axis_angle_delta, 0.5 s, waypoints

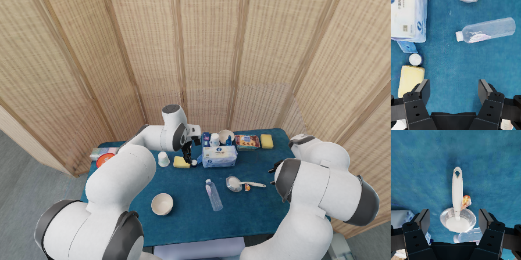R 431 -394 130, 7 60 -80, -99 10 -2, 58. L 467 55 297, 1 -16 -99, -100 -8 0, 58. Camera -79 4 1099, 67 2 -74, 0 -100 -3

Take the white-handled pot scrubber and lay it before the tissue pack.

right position: -0.5 -0.1 0.4; rotation: -0.47 0.71 -0.53 0.8; gripper: 5.8
left position: 0.0 0.0 0.0; rotation: 0.53 0.10 0.84 0.8; gripper: 5.8
